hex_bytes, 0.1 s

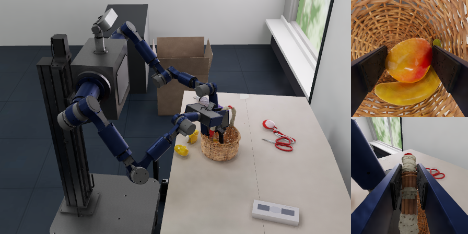R 216 1038 1562, 69 30 66, 69 -1 -72, 19. L 206 1249 1565, 10 96 -28, -77 -10 -62, 58. Camera 1290, 0 56 83, 100 0 0

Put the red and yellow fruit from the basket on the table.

800800800800800800FFF801800807800800800CC8
